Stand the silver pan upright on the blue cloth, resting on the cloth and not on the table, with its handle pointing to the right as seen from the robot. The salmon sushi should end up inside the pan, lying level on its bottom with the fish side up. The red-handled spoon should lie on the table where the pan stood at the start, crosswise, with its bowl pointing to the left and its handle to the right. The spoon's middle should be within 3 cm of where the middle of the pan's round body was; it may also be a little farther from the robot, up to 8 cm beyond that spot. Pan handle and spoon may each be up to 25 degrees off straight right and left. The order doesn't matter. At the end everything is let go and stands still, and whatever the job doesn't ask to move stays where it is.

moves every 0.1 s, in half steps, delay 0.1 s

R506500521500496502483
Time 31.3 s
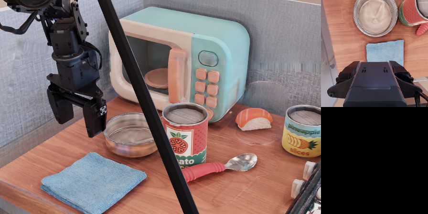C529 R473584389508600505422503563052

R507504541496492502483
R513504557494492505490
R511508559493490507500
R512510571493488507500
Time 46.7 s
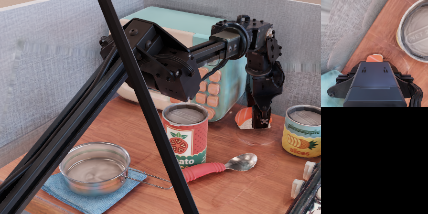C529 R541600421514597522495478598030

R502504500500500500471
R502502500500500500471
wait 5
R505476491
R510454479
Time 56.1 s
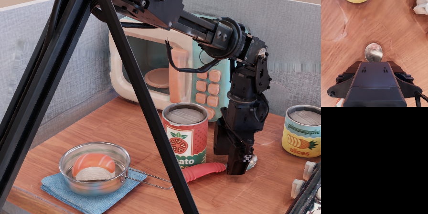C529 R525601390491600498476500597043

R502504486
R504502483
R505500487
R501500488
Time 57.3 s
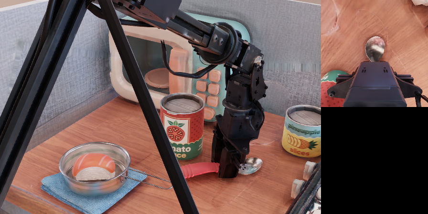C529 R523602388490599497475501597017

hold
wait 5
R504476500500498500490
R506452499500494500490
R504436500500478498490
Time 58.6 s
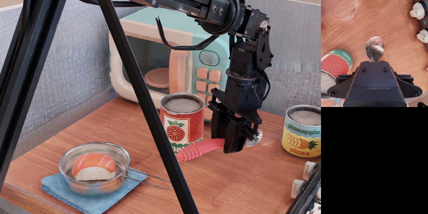C529 R523589386490599495445498584017

R474450521500414498490
R471462524500416498490
R469468524500416496490
R465474526498416498490
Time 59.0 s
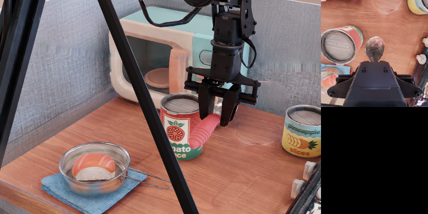C529 R519581389494599492407498536017

R463476528498416498490
R465480532500416498490
R466484534500416496490
R464490534498416496490
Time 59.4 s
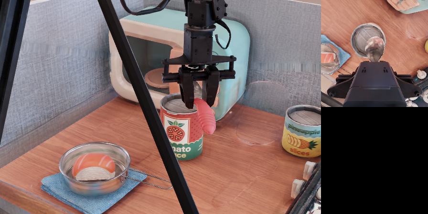C529 R513578394499600491402498482017

R460492537500414498490
R460498539500416498490
R462502541500418496490
R461504549502414496490
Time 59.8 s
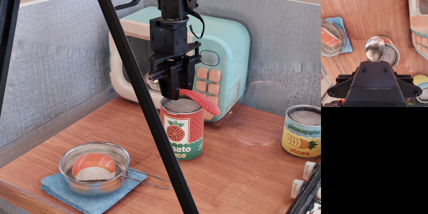C529 R505577400505600492436497423017

R456502553502416498490
R453510560502420498490
R455514566502424498490
R466522554500450498490
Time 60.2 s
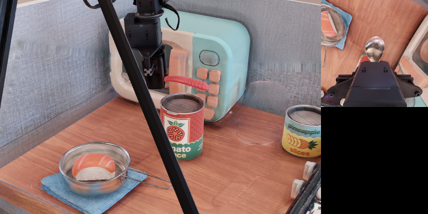C529 R498578410508600498491499400017

R474526539500474498490
R486516522500488498490
R493504511
R497498508
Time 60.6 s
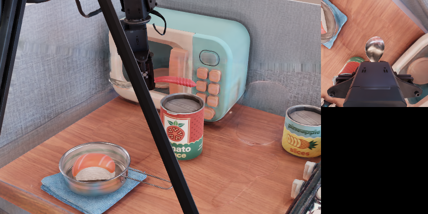C529 R494582416508600499508499400017

R497498506
R495498507
R495500507
R496500504
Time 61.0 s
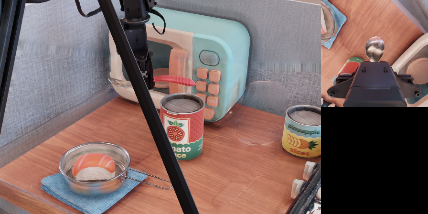C529 R494582416509600500509499400017

hold
hold
hold
R498522496
R495546491
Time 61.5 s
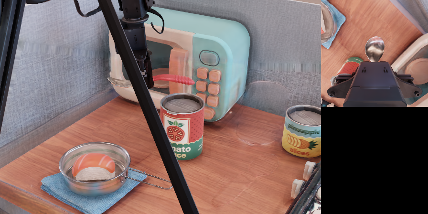C529 R494582417510600501509501400017

R497564488
R499576488
R499552490
R505546487
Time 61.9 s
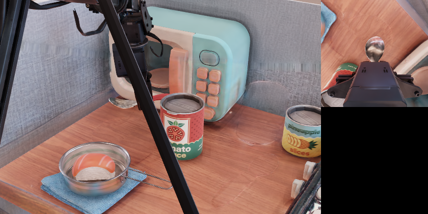C529 R493591418510599504511503401017

R511550487
R509538487
R504528481
R504520483
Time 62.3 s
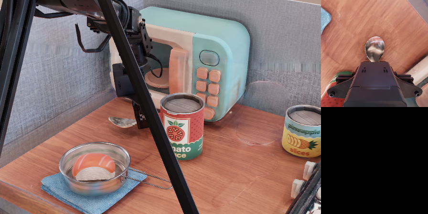C529 R493600417510599503512501401017

R503510475
R507500471
R507494471
R509494475
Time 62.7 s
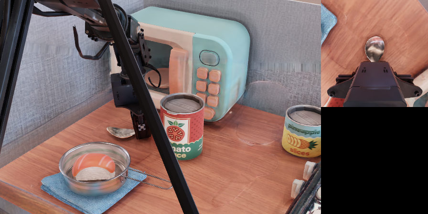C529 R493602413510600502513500401017

R509498477
R508498483
R506498483
R506500479
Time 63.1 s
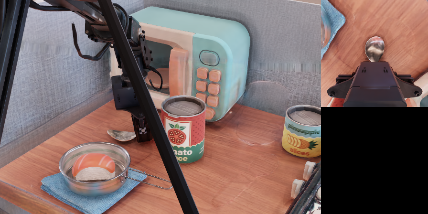C529 R493602410510599502512501401017

R510500479
R508500481
R507500487
R505498491
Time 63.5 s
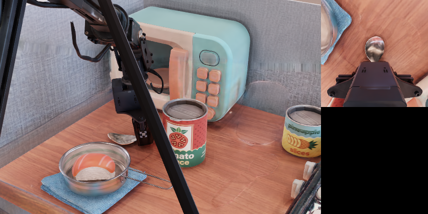C529 R493602408510599502511501401017

R505500491
R505500493
R505500493
R505500493
R505500493
R504500496
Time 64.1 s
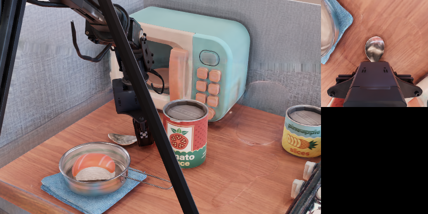C529 R494602407510599502511500401017

hold
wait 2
R487496514500516500490
R475492527500532500490
R461492531498536500490
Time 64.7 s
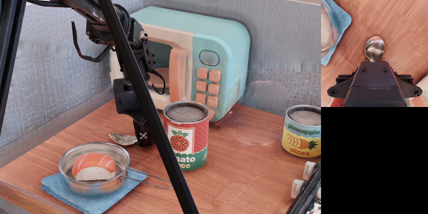C529 R494602407510599501506501400017

R456490533498536500490
R447492526498534502490
R448494520498534500490
R453498509498536500490
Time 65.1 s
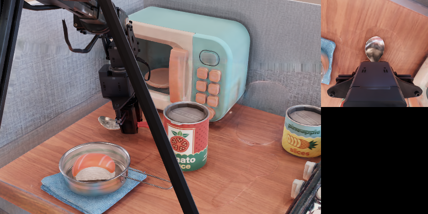C529 R488599413510599498472501404017

R458504505498536502490
R471514493498534502490
R483520488498530502490
R487516489498520502490
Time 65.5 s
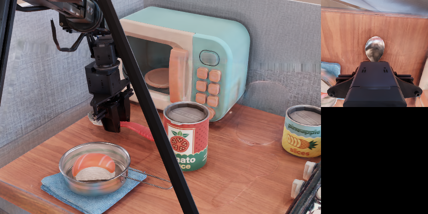C529 R483599413510599496448502415017

R495512493498514500490
R501514494498514500490
R503512494498514502490
R505512493500514502490
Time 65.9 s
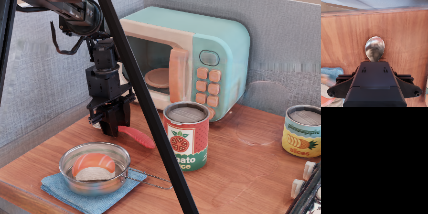C529 R482601412509599494439501421017

R504512496500510502490
R502510498498508502490
R500512498498508502490
R498510498498504500516
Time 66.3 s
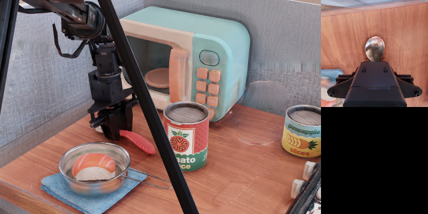C529 R483602411509599494435501424017

R496506500500502500516
R496504502500502502513
R494504501
R496506498
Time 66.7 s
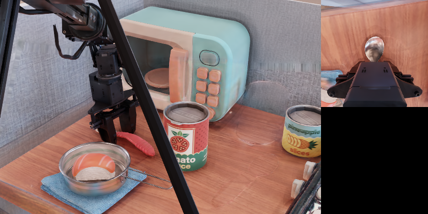C529 R483602411509599494434501425032

R496506498
R496504500
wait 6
R500478502
R501454506
R500430504
R499410508
R497412510506498497519
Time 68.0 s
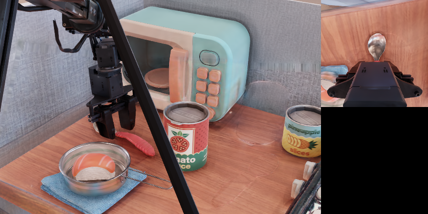C529 R483597410508599490432498426032

R493426507506498497519
R496454502504500500510
R498472504
R500484502
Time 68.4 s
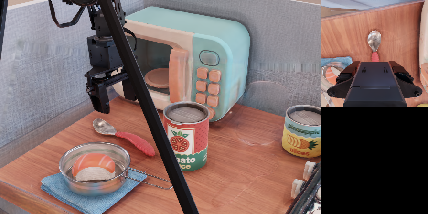C529 R483588411508599492432500427050

R500486500
R500486500
R500488502
R498492502
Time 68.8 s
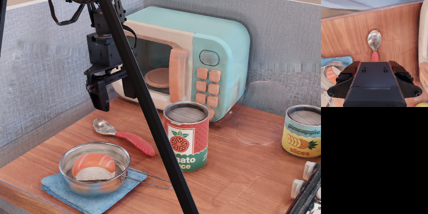C529 R483586411508599492432500427050

R498496500
hold
hold
hold
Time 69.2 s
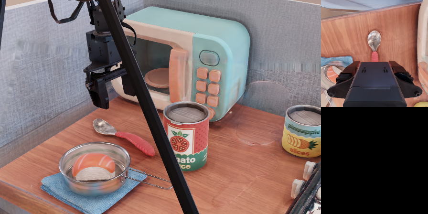C529 R483586411508599493432500427050

hold
hold
hold
hold
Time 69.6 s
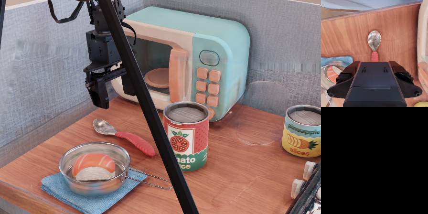C529 R483586411508599493432500427050

hold
hold
hold
hold
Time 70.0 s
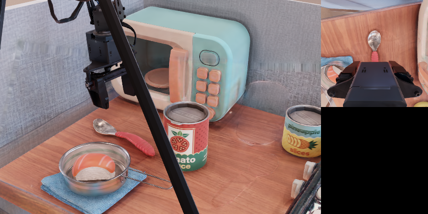C529 R483586411508599493432500427050

hold
hold
hold
hold
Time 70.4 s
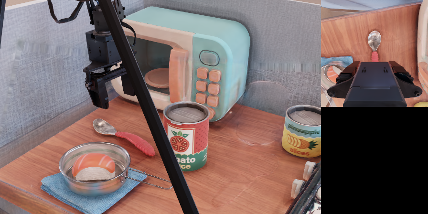C529 R483586411508599493432500427050

done
